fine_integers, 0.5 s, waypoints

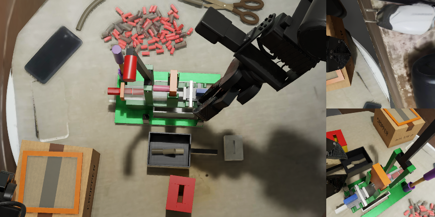R 336 -119 175, -13 50 -86, 70 -57 -44, 30. L 276 297 134, 39 11 -92, 82 -50 28, 0. Camera 176 -3 1005, 20 -4 -98, -20 -98 0
33557,-11885,17501,-23918,-10328,-1038,2972,27589,29711,13409,25653,15161,6075,0

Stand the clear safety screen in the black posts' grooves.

25445,2133,17059,-21902,-4113,-1329,3016,27589,29711,13409,25656,15161,6086,0
